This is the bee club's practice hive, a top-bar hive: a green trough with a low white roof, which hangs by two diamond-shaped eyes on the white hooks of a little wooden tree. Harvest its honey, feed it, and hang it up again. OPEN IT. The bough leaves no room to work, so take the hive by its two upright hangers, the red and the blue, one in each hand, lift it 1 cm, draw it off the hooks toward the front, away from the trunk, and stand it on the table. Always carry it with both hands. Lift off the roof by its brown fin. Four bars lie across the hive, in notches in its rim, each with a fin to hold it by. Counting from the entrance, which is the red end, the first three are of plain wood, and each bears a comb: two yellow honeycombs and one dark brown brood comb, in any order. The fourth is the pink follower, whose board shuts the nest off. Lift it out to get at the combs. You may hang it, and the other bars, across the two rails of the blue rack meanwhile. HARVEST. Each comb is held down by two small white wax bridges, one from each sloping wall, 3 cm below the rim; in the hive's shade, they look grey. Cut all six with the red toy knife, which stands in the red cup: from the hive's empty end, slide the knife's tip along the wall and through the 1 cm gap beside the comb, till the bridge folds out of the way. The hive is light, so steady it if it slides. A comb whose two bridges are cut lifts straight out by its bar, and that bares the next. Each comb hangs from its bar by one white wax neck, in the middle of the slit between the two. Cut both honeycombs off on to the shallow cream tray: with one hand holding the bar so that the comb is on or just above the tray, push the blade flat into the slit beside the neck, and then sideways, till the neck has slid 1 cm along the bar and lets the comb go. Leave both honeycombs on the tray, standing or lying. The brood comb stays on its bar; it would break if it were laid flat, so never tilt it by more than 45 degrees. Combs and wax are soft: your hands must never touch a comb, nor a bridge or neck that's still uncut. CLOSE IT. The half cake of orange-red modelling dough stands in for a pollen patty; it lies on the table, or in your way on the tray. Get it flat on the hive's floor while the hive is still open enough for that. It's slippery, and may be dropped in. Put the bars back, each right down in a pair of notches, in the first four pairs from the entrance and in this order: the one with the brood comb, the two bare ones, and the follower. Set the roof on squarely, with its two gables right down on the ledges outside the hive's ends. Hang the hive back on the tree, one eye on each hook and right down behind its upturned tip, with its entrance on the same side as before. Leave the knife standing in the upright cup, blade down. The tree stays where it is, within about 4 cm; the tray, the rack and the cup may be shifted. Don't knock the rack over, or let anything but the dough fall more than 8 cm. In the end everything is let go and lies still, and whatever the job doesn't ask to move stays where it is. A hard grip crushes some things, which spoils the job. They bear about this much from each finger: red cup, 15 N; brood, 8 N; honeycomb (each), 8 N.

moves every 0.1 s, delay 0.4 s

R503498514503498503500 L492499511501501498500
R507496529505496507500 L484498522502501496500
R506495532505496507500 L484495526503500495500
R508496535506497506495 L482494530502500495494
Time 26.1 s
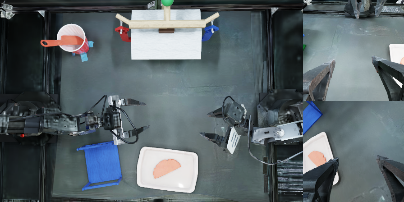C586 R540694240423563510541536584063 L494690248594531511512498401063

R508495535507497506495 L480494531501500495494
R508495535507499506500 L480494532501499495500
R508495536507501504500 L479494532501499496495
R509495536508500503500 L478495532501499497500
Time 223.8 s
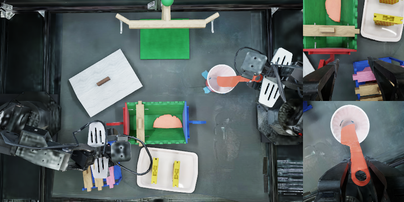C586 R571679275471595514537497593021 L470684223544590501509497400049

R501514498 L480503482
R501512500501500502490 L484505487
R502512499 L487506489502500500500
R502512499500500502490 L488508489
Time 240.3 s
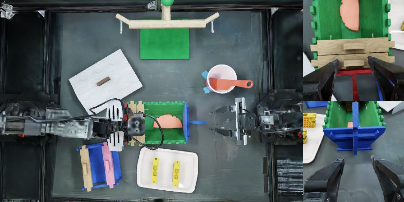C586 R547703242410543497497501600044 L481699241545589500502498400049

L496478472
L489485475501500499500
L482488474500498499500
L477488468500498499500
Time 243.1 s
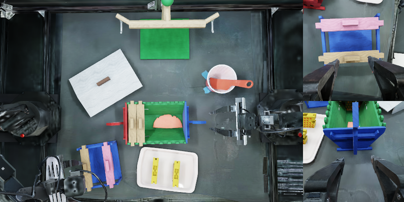C586 R547703242410543497497501600044 L442689202543590503514496401049

L499512501
L499523502
L500529501502501500500
L501531501
L500520501
L500509501
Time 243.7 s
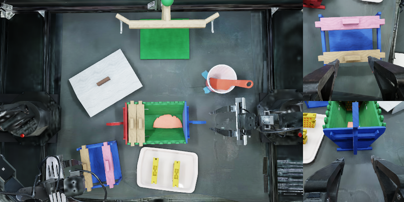C586 R547703242410543497497501600044 L442693202543590504515497401049

L500503501
hold
hold
hold
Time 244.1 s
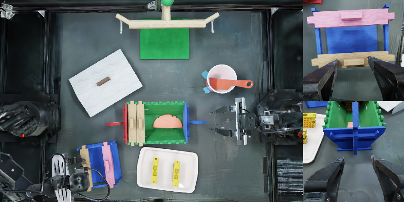C586 R547703242410543497497501600044 L442700203543590505514498401049

L500500500500500500460
L500501500500500501460
L500501500500500501465
L500500500500499500467
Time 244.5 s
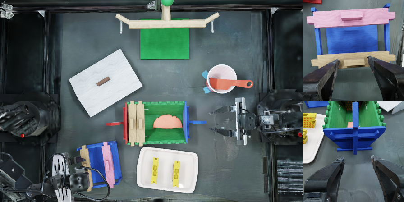C586 R547703242410543497497501600044 L442700203543590505514499401049

L500500500500500500467
L500500500500500500467
L501483500
L502467501
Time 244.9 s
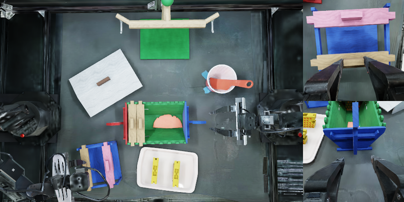C586 R547703242410543497497501600044 L442700203543590505514498401033

L516456504
L530452508499501499490
L538462513499500499490
L540470513498500498490
L538477511498501499490
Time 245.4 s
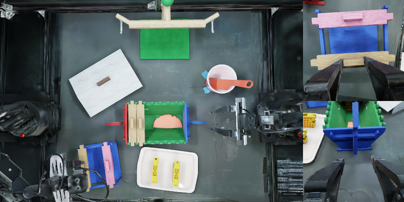C586 R547703242410543497497501600044 L442695203542591506513500401033

L538480512498501499490
L539481514498502498490
L538482514498502498490
L538485517498501498490
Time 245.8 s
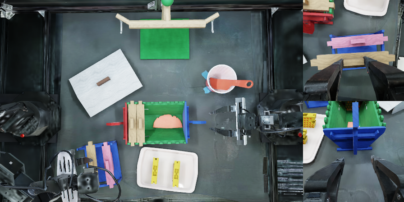C586 R547703242410543497497501600044 L453684208542591505511501401033

L538488520498501498490
L537490521498501497490
L536493524498501497490
L534497525498502497490
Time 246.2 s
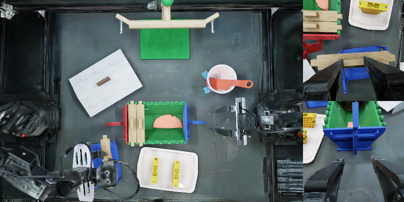C586 R547703242410543497497501600044 L467679214541591504507501400033

L532498526498501497490
L532499527499501497490
L530501527499501497490
L527501526499501497490
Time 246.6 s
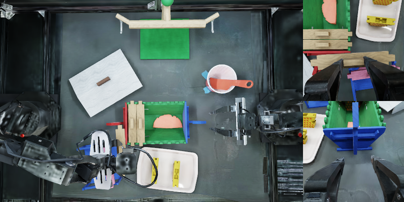C586 R547703242410543497497501600044 L478680223541591502505500400033

L521498519499501496490
L517498514499501496490
L516499510499501496490
L515499510499500496490
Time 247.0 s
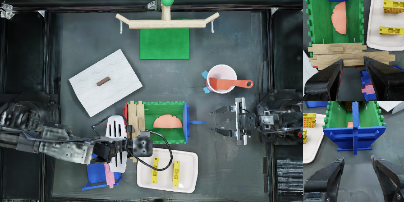C586 R547703242410543497497501600044 L486684233541591501503500400033

L513498509499500497490
L512495508499500496490
L511494507499500496490
L511495506499500496490
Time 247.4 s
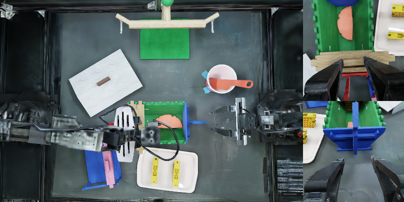C586 R547703242410543497497501600044 L490687237541591501502500400033

L510495506499500497490
L510495506499500497490
L509493505500500497490
L508490503500500496490
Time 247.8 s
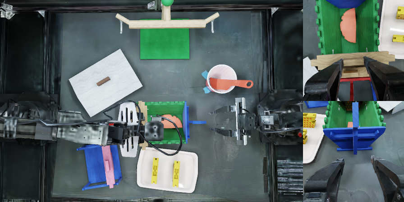C586 R547703242410543497497501600044 L492689240541591500501500400033

L508489501500500496490
L507489501500500496490
L506489501500500496490
L506489501499500496490
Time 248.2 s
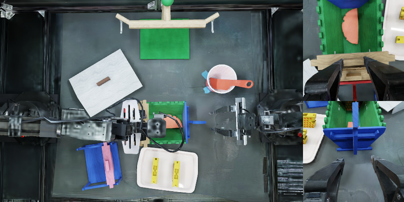C586 R547703242410543497497501600044 L493690241541591500501500400033

L505491501499500497490
L503492501
L502495500
L501496500
hold
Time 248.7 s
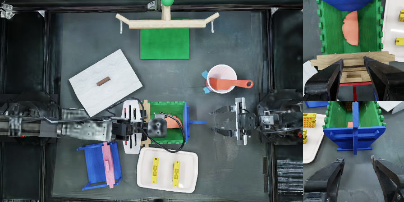C586 R547703242410543497497501600044 L494689241542591500501499400033

hold
hold
hold
L501502501500500499490
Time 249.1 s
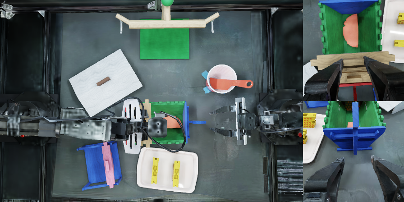C586 R547703242410543497497501600044 L495688241544590500501499400033

L502503501500501498490
L501500501
L498498501
L497499501
L497501500
L498505500
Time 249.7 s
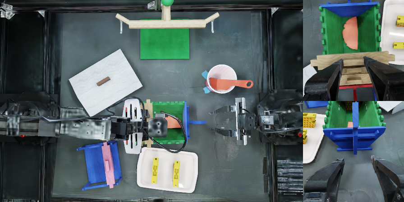C586 R547703242410543497497501600044 L496687241546589499500499400033

L499507500
L498510500
L497512500
L495515500
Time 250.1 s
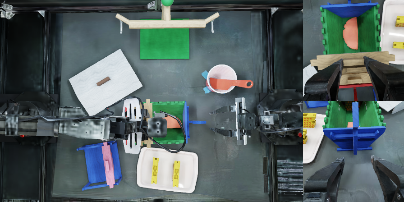C586 R547703242410543497497501600044 L496686242546589499500499400033

L495517500
L495516500
L496516500
L495518500500500503490
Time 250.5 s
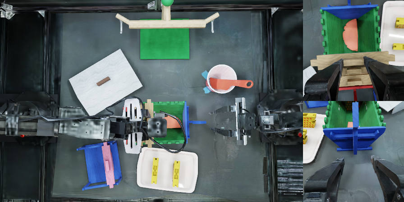C586 R547703242410543497497501600044 L496687241548588499500498400033

L495517500500499503490
L495517500500499503490
L495517500
L495517500
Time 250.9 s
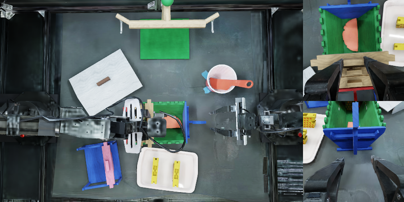C586 R547703242410543497497501600044 L496689241548588499500499400033

L496517500
L495518501
L495517500
L495514500
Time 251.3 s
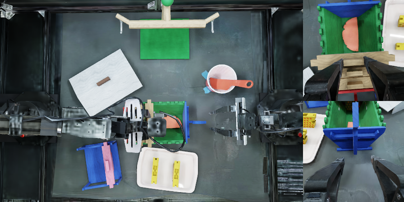C586 R547703242410543497497501600044 L496691242548588499500499400033

L495511500
L495511500
L495511500
L495511500
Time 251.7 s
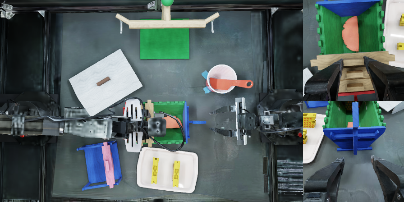C586 R547703242410543497497501600044 L496693242548588499500499400033

L496507500
L498505500
L499502500
hold
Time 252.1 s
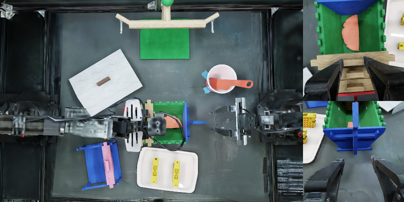C586 R547703242410543497497501600044 L496695242546589499500499400033

hold
hold
L500502500
L500504499
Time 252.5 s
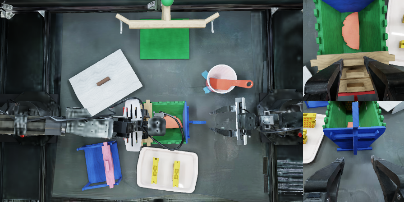C586 R547703242410543497497501600044 L495696242546589499501499400033

L500506499
L500507499
L500506499
L500507499
L500507499
L500507499
L500505499
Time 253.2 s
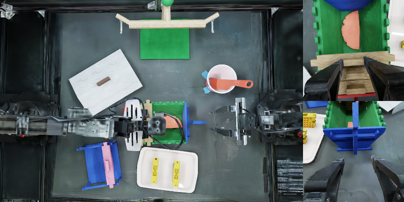C586 R547703242410543497497501600044 L495698242546589499501499400033

L500502500
L500500500
hold
hold
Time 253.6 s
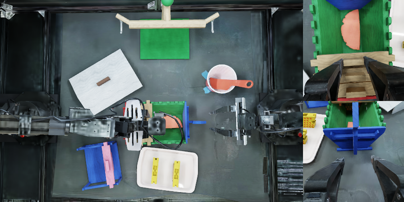C586 R547703242410543497497501600044 L495700242546589499501499400033

hold
L500499500500500500517
L500499500500500500517
L500500500500500500515
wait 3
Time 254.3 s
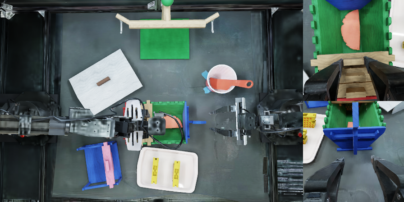C586 R547703242410543497497501600044 L495700242546589499501499400047

hold
L499484498
L497469496
L490466486500499499500
L482471476500498498500
L480479472500499498500
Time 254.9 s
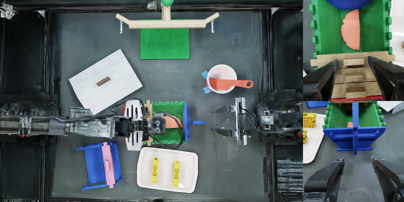C586 R547703242410543497497501600044 L495700242545589499501499400049

L475488472500499500500
L472494472501498500500
L472496473501498500500
L472496471501499500500
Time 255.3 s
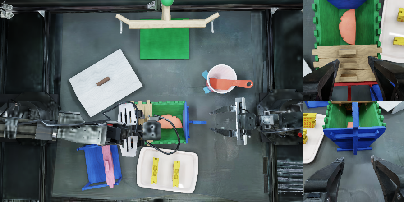C586 R547703242410543497497501600044 L491691237545589500504498400049

L470497472501499501500
L472498474501499501500
L471499473501499501500
L473498474501498501500
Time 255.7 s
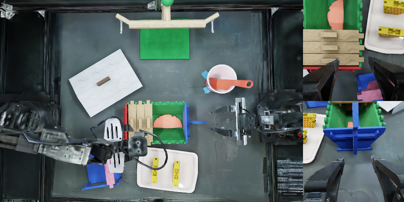C586 R547703242410543497497501600044 L481689226545589501508497400049

L476498476
L482500485
L485501488501500500500
L487504490
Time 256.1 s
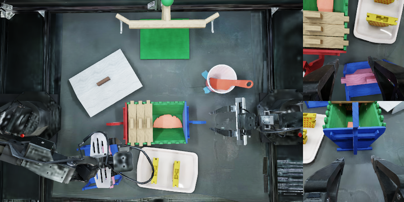C586 R547703242410543497497501600044 L471688216544590502512497401049

L488505489
L490504491501500500500
L491503493
L492503494
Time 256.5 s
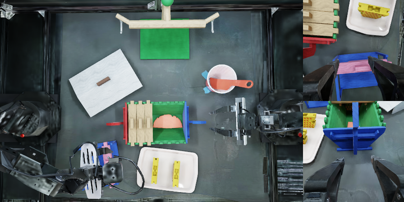C586 R547703242410543497497501600044 L467687211544590503513497401049

L492503495502500500500
L492504495
L493503495
L495503498
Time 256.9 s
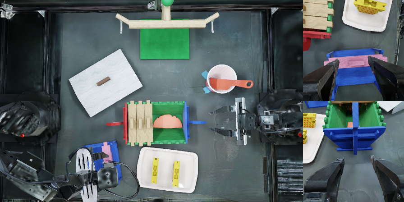C586 R547703242410543497497501600044 L464688208544590503514496401049

L497503500
L498503501
L498502500
L498503501
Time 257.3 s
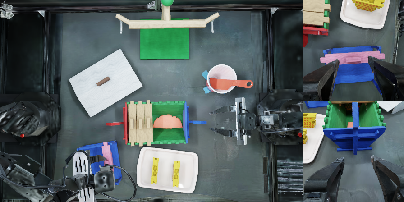C586 R547703242410543497497501600044 L462689206544590504514497401049

hold
hold
hold
hold
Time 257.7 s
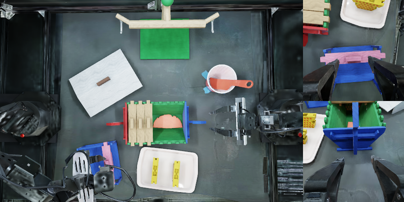C586 R547703242410543497497501600044 L461689206544590504514497401049

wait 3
L500510500499499501500
L500521500
L501527499
L502528499499499500500
L502519500
L502508500
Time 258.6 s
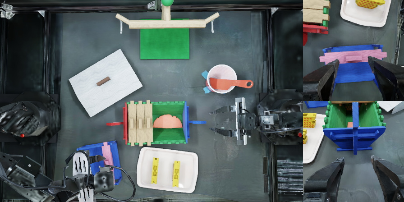C586 R547703242410543497497501600044 L461692206543590504514498401049

L501502501
hold
hold
hold
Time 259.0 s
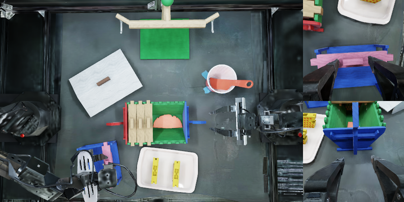C586 R547703242410543497497501600044 L461700205543590504515498401049

L502499501500499500460
L501500501500499500460
L501499501500499500464
L501499500500500500467
L501499500500499500467
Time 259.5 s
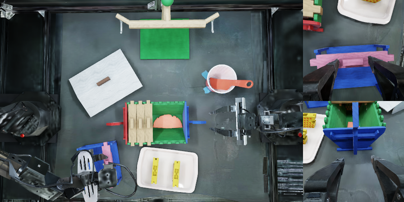C586 R547703242410543497497501600044 L461700205543590504515498401036

L501499500500500500467
L501483500
L501466500
L502448499
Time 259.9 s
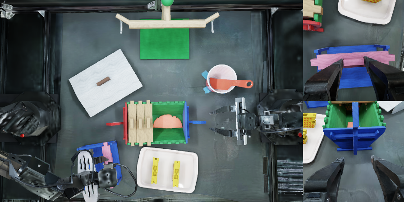C586 R547703242410543497497501600044 L461700205543590504515498401034

L502439497
L509440504
L516443510498502499490
L525458518498502499490
L529470522498502498490
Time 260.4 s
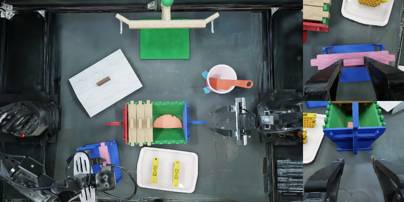C586 R547703242410543497497501600044 L461689206541591506516499401034

L529479521499502498490
L530488522499503498490
L531493522499504499490
L531496522499503499490
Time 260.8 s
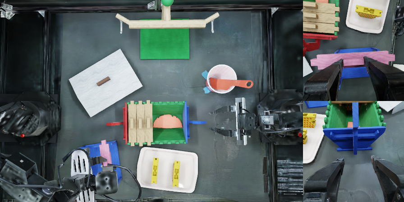C586 R547703242410543497497501600044 L467673212541591504513498401034

L533497523499503498490
L534498522499503497490
L532499521498503497490
L532499522498503498490
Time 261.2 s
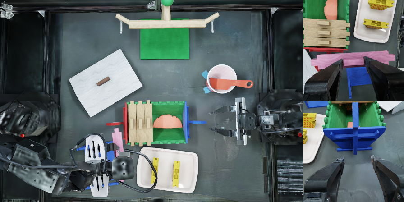C586 R547703242410543497497501600044 L477671221541591503510499401034

L532498522499503498490
L530498519499503498490
L523495514499502497490
L518497509499502497490
